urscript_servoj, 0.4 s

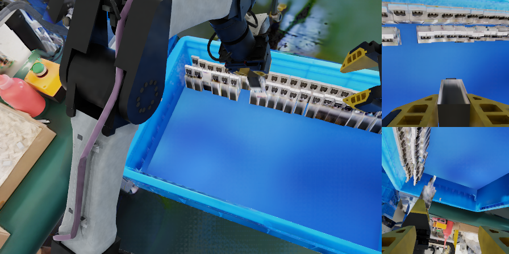R joints 0 128 97 -59 -45 74, 423 -112 259, 0 70 -71, -96 -20 -20, 55. L joints -14 135 105 -49 17 -14, 466 66 200, 10 -32 -94, -4 -95 32, 23. Camera 56 14 745, 40 25 -88, 28 -95 -14
servoj([0.0006, 2.2292, 1.6925, -1.0314, -0.7831, 1.2871]) # right
rq_move(105) # right
servoj([-0.2435, 2.3587, 1.8333, -0.8583, 0.2930, -0.2478]) # left
rq_move(192) # left

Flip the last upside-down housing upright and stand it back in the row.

servoj([0.1286, 2.2491, 1.6380, -0.8398, -0.7756, 1.7178]) # right
servoj([-0.2286, 2.2613, 1.5766, -0.5602, 0.5624, -0.3641]) # left
rq_move(255) # left
